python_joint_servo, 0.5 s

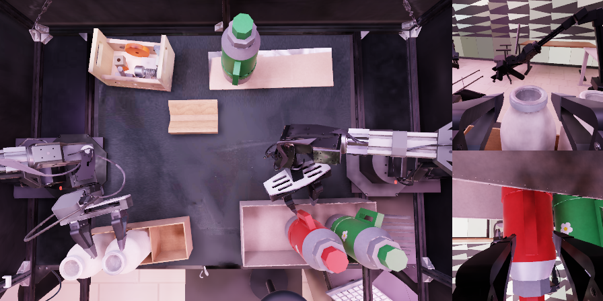R joints -6 2 23 41 92 51, -106 -190 172, -69 -28 -66, 38 -93 -1, 39. L joints 10 -25 65 91 -87 -52, -188 266 242, -97 -23 -1, -23 97 0, 55. Camera -13 -3 857, 7 0 -100, -2 -100 0
right.servo_j([-0.107, 0.042, 0.409, 0.707, 1.597, 0.884])
right.gripper.move(0.039)
left.servo_j([0.176, -0.438, 1.137, 1.589, -1.515, -0.915])
left.gripper.move(0.055)

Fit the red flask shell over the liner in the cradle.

right.servo_j([-0.106, 0.043, 0.421, 0.736, 1.602, 0.904])
